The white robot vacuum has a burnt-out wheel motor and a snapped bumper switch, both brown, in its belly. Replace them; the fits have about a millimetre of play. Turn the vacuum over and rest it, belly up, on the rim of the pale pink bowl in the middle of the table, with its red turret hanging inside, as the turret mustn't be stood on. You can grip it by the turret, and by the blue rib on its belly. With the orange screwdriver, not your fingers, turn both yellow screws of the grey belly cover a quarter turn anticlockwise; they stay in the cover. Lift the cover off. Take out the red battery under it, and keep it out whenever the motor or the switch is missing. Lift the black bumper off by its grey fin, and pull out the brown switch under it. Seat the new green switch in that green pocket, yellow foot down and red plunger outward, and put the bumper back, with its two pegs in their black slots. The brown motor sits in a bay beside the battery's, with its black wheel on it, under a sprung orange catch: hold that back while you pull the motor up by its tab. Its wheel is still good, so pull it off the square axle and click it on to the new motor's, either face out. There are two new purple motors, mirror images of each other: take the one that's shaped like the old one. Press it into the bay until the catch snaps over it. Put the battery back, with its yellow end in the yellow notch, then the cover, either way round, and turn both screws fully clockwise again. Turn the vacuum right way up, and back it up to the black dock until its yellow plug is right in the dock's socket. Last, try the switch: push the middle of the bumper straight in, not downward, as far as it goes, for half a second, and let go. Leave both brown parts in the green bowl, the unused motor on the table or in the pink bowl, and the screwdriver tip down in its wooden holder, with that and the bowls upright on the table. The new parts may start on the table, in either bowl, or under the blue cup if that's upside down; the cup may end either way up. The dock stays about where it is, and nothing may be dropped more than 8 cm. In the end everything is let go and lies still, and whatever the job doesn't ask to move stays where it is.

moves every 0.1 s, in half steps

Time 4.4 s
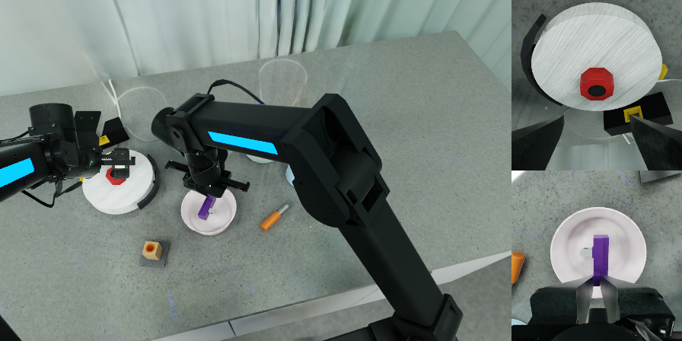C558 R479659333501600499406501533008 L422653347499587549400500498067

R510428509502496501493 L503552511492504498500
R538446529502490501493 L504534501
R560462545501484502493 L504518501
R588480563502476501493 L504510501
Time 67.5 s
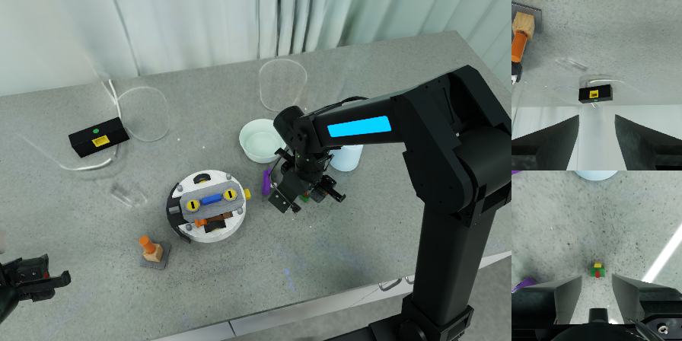C558 R533667343514598514571499430035 L418626288487571569402500481036

R504500507550504453500
R499504504541504463500
R498506499530504475500
R500504500516506488500
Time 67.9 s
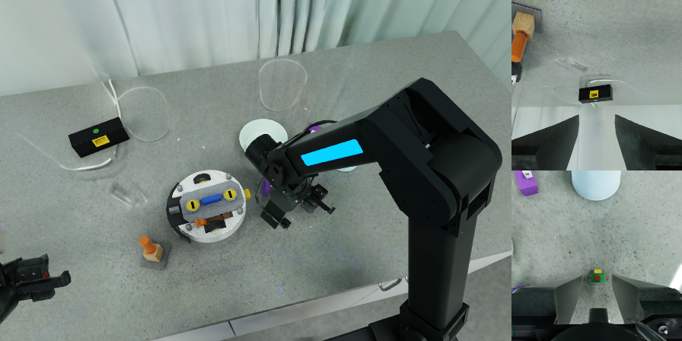C558 R533668342534588534571499430035 L418626288487571569402500481036

R501502502508504494500
hold
hold
hold
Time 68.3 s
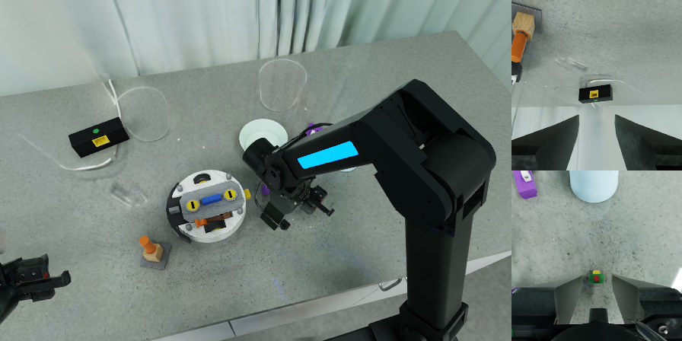C558 R533668342536586535571499429035 L418626288487571569402500481036

hold
hold
hold
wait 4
R499510502
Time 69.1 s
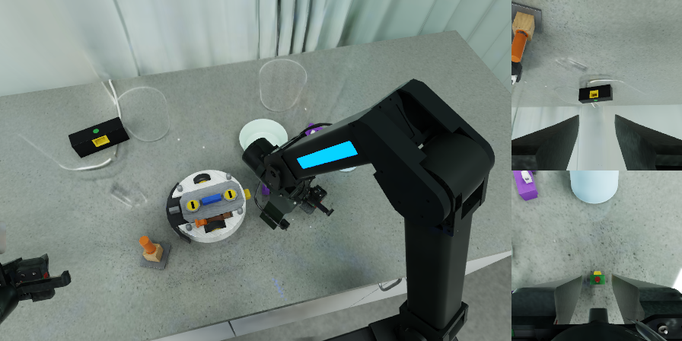C558 R533668343536586535570500429035 L418626288487571569402500481036

R497522503501500502500
R498528501
R500530500
R505530497
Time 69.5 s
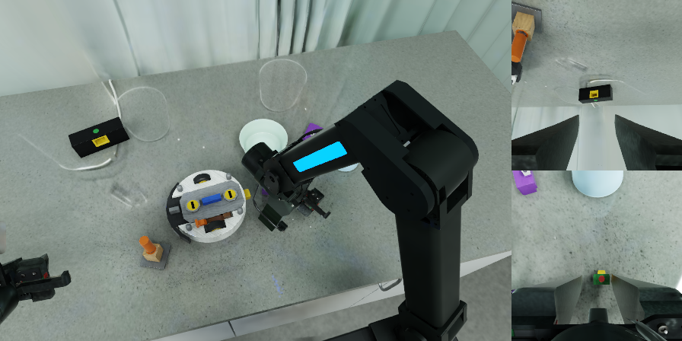C558 R532673343535586537570501429035 L418626288487571569402500481036

R505530495499500498500
R505520495
R504510495
R503502497498500499465
